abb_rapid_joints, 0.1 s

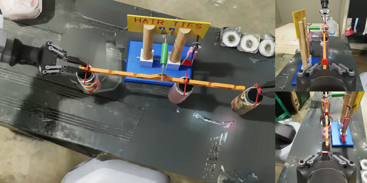R joints 15 30 -77 71 38 16 -68, 437 -284 278, -10 61 -79, 99 14 -1, 15. L joints 36 -25 32 -80 -44 -24 51, 383 182 264, 14 -90 -41, -99 -16 1, 15. Camera 165 -23 1134, 21 6 -98, 26 -97 0
T_ROB_R: MoveAbsJ [15.4,29.9,-77.5,70.6,37.9,16.1,-68.0], vmax, fine, tool0;
T_ROB_R: g_MoveTo 15.1;
T_ROB_L: MoveAbsJ [36.3,-24.8,32.2,-80.4,-44.4,-23.9,50.8], vmax, fine, tool0;
T_ROB_L: g_MoveTo 15.1;

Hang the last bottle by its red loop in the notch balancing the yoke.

T_ROB_R: MoveAbsJ [15.5,30.8,-77.2,70.1,38.2,15.8,-68.0], vmax, fine, tool0;
T_ROB_R: g_MoveTo 0.0;
T_ROB_L: g_MoveTo 0.0;
